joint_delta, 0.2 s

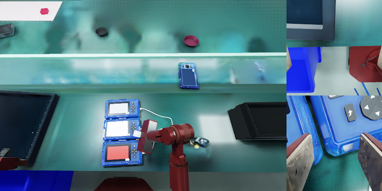R joints 150 -94 -93 -73 22 105 -65, 457 -144 55, 13 38 -92, 97 -22 4, 36. L joints 34 79 -68 -110 -35 140 -38, 327 415 117, -1 1 -100, -1 -100 -1, 74. Camera 354 -176 767, 43 2 -90, 1 -100 -2

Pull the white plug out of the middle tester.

R563484543617425497383499
